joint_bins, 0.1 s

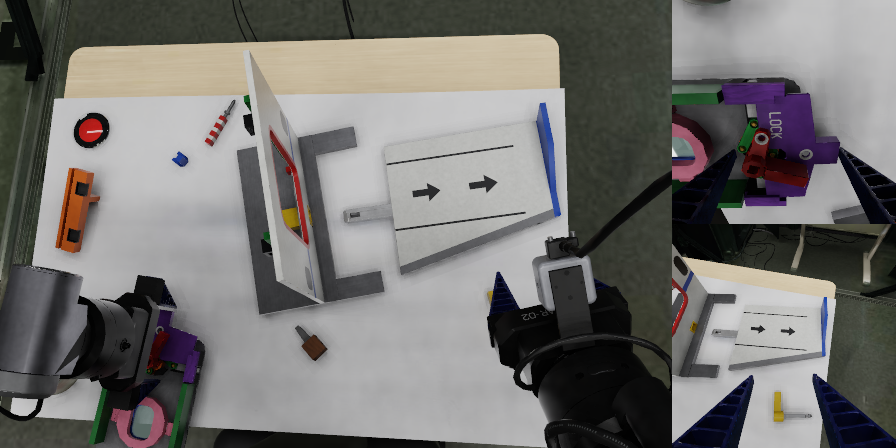R joints 46 -40 -10 -138 -49 35 -103, 244 -320 200, 72 19 -67, 25 -97 0, 60. L joints -51 50 -98 -116 -144 -60 91, 160 153 27, 0 1 -100, 99 -14 0, 103. Camera 155 -203 856, 21 13 -97, 3 -99 -13

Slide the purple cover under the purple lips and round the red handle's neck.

128 128 128 128 128 128 128 149 128 128 128 128 128 128 128 245
